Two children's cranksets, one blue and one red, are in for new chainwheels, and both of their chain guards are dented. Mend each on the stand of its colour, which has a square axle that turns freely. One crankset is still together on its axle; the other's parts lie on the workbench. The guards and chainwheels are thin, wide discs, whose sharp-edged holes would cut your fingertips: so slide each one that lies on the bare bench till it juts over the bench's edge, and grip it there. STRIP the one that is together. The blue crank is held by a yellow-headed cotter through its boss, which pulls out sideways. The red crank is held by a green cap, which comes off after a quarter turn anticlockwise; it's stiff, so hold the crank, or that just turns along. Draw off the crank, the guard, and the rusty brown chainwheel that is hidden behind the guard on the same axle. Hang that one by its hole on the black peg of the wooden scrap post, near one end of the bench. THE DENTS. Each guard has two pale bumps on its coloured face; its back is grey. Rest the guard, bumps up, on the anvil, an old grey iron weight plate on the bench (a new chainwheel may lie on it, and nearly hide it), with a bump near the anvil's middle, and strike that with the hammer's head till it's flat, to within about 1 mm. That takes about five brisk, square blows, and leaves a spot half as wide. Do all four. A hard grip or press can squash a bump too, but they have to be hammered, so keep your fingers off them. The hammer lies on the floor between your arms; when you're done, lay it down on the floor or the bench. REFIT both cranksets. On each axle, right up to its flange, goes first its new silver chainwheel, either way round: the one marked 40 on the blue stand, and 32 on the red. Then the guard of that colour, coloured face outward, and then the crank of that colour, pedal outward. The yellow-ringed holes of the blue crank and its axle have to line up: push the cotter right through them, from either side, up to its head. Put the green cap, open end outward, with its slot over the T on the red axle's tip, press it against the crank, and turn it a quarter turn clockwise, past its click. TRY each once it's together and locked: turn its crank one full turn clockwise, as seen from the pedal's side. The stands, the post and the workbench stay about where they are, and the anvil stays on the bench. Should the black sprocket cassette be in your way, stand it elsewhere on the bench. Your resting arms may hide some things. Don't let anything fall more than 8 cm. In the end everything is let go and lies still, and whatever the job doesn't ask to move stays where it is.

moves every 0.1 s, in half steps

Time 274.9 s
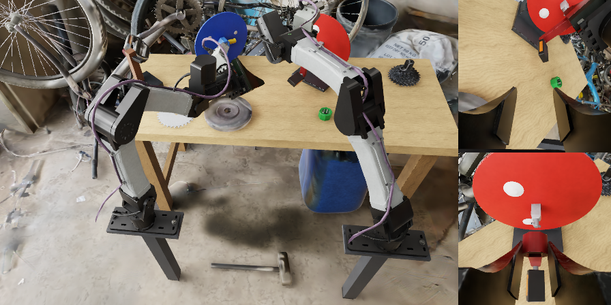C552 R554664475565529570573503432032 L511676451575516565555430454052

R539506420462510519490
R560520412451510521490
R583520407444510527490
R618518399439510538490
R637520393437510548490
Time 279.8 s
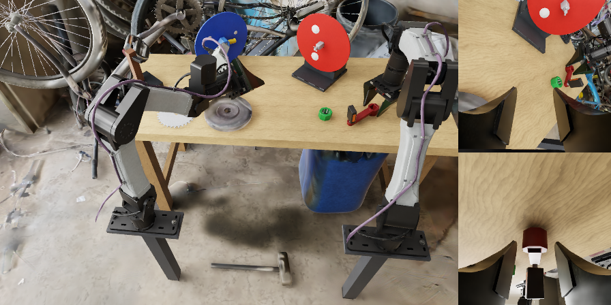C552 R602699440498600502550502413054 L511676451575516565555430454052

R500432500
R499436492
R497472483489500502500
R495506482483500503500
R495536479478500504500
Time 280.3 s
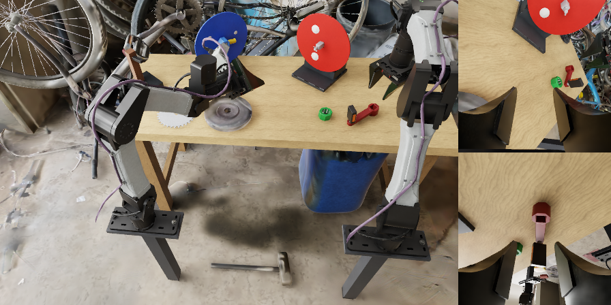C552 R602685441499600508550508414054 L511676451575517565555430454052

R498538486480500503500
R499538492483500503500
R499538494485500504500
R499532494488500504500
R499518494492500501500
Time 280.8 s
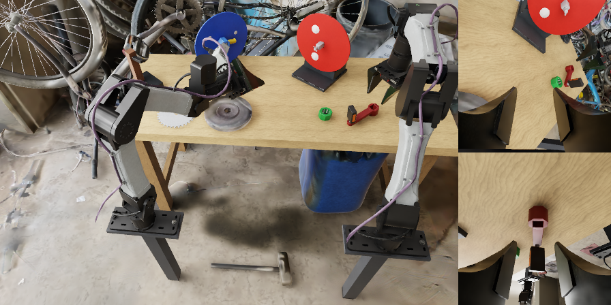C552 R602689441498600503550503413054 L511676451575517565555430454052

R497506493
R499502492
R500502493
R500502493
R497502493
R497502493
R499502492
R500502493
R499500494
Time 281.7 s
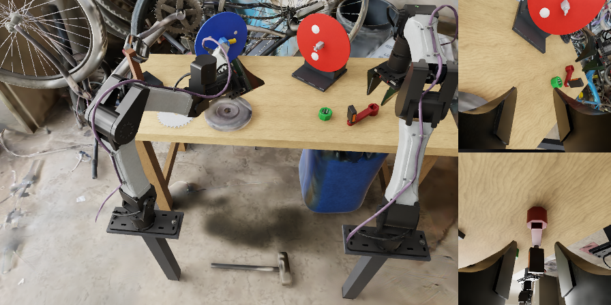C552 R602690440498600501550502413054 L511676451575517565555430454052

R500496497
R500496497
R500496497
R500496497
R500496497
R500496497
R500496497
R500496497
R496484502508492499491 L522500511505492496500
R490474507520482497491 L547500521511486495500
R488460516538470495494 L577500540519472491500
R484442530557460492500 L601488552526462487500
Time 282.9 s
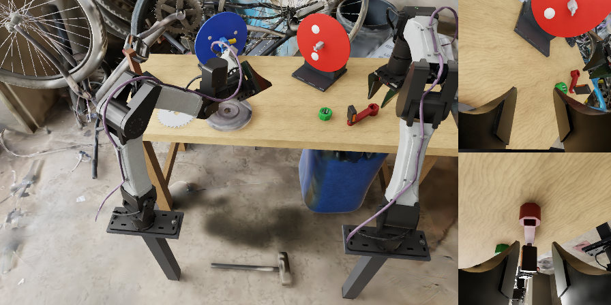C552 R601690436497600499556501417045 L519681453570517569559432456052

R483428562584452488500 L612476567535452481500
R486424593603446490500 L612468581542442478500
R488432607609444489500 L597464581542440478500
R492436619611442488500 L582466575539442479500
R494434623613442489500 L554466558533450481500
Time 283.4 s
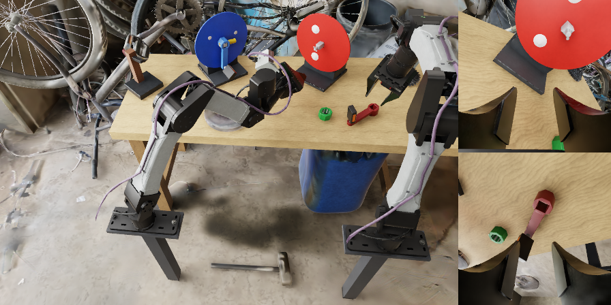C552 R597684436493595532578525442045 L546683466550496587566437459052

R495422624617440490500 L535470547527458482500
R495408621621440488500 L510476527518470488500
R499398619622440486500 L495482514511480491500
R497388618624440485500 L489486502507490493500
R495382614625438486500 L494488498505494493500
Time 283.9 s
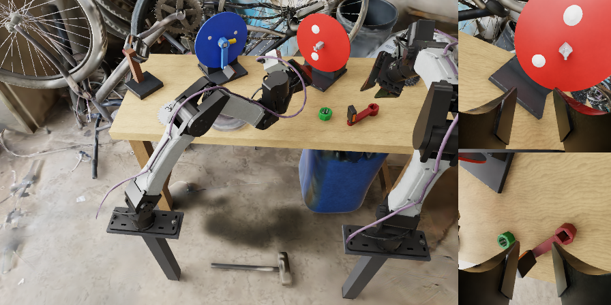C552 R595683445475573564589544485045 L549681471536487592569438464052

R493378607626438484500 L499492494503498495500
R491372599626436484500 L501494496
R487364591629436481500 L502496494
R484360584627436480500 L503500495
R481374575624436477500 L503504495
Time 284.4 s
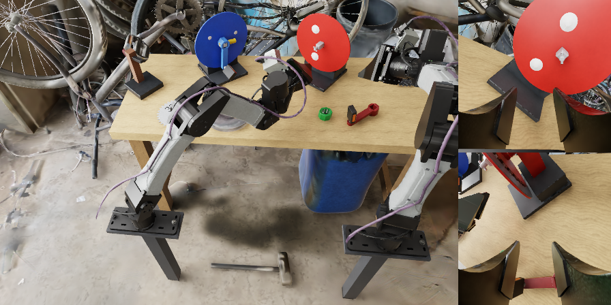C552 R593675456451536580585540534045 L549679471535484592568437463052

R479392564618436478500 L502506497
R475408553608442479500 L501508498
R470412542601448478500 L500508500
R469418534588458479500 L500510500
R468422524574470482500 L500510500
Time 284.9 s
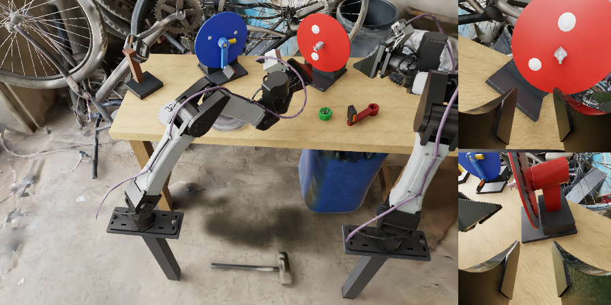C552 R590672465432509573573520566045 L549679471535484592568436463052

R468424521560480484500 L500508500
R465424522552486485500 L500506500
R470428518545490488500 L498504499
R478434514542492488500 L498504499
R489438509539494491500 L498504499
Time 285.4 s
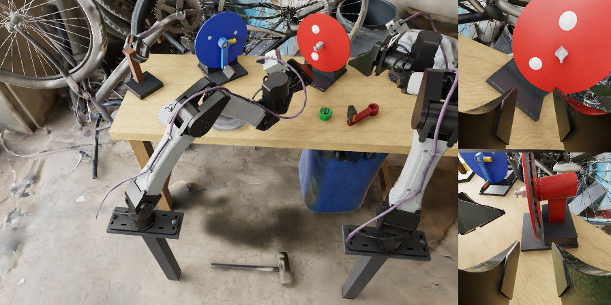C552 R586670468428504570569513571045 L549679471535484592568437463052

R493440510539496491500 L498504499
R493440507539496491500 L498504499
R493440507537496489500 L498504499
R493442507536496491500 L500504500
R494448505533496491500
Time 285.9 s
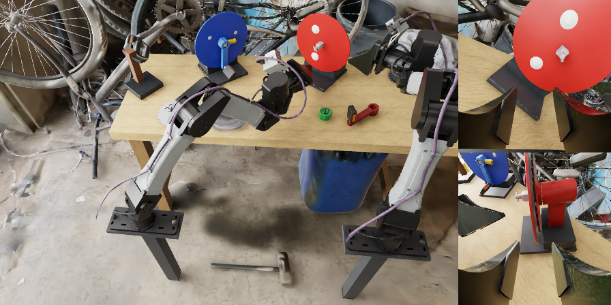C552 R585668468428502569569509572045 L549680471535484592568437463052

R497452505530496492500
R499460504527498492500
R501466506522500493500
R502476504519500494500
R500482503513500495500
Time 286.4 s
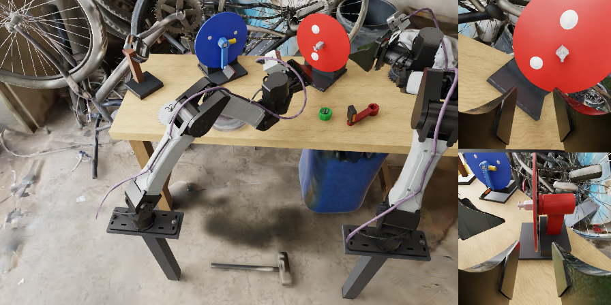C552 R585664468427497568568501573045 L549680471535484592568437463052

R500488503510500497500
R502494501
hold
hold
hold
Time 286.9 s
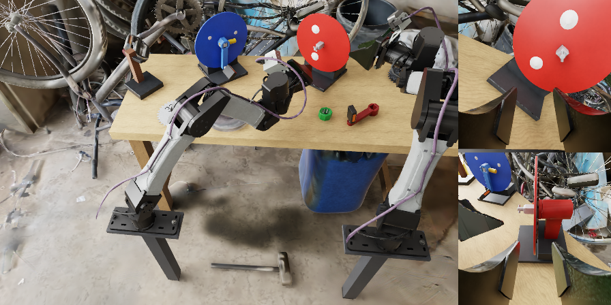C552 R585662469427496568568497573045 L549680471535484592568437463052

hold
R500504500
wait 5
R499510512494500501500
R499516522493500503500
R493516527493500503500
R488514524493500503500
R485508518
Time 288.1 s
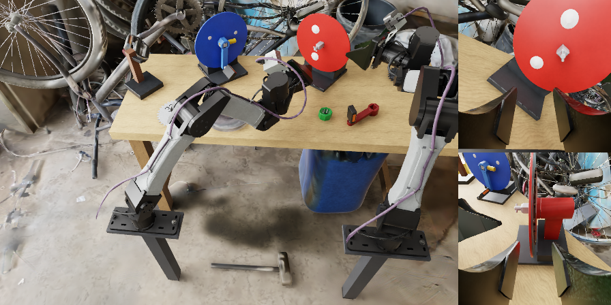C552 R583665472425497566566499575045 L549680471535485592568437464052

R485502518
R486500517499502502500
R484498516500502500500
R492498511
R500496510500506500500
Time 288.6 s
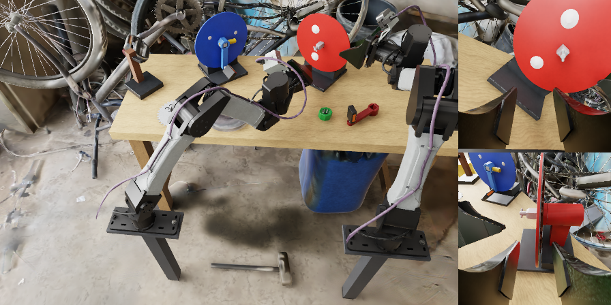C552 R579665473423497564564499577045 L549680471535485592569437464052

R507498510499508502500
R509498511499508502500
R507498510499508502500
R507498507500506500500
R505500506
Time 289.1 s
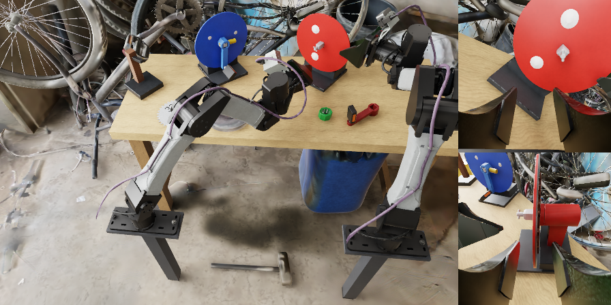C552 R579664474425496566566499575045 L549680471535485592569437464052

R503500502
hold
hold
hold
R500500500500500500460
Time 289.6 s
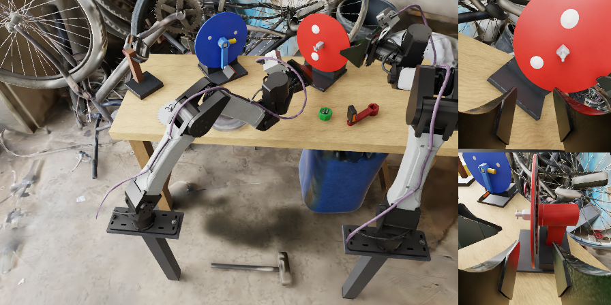C552 R580664474425496566566500575036 L549680471535485592569437464052

R500500500500500500460
R500500500500500500473
hold
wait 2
R486492482504508498497
R471482465508514496497
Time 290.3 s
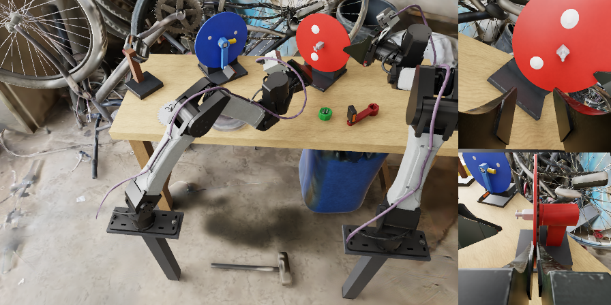C552 R579664474426496568568500574004 L549680471535485592569437464052

R461486455505510496497
R455488453504500498497
R455488453501486498498
R456490452500478500497
R457490453500476500497
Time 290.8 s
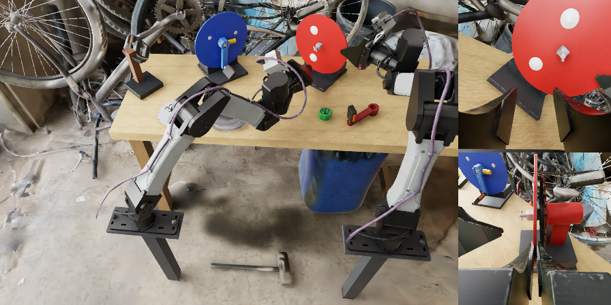C552 R577664472431497572572499569004 L549680471535485592568437464052

R459490454500476500497
R459490454500476500497
R459490454500476500497
R459490454500476500497
R459490454500476500497
R463490459500478500497
R468490465500480500497
R470490469500482500497
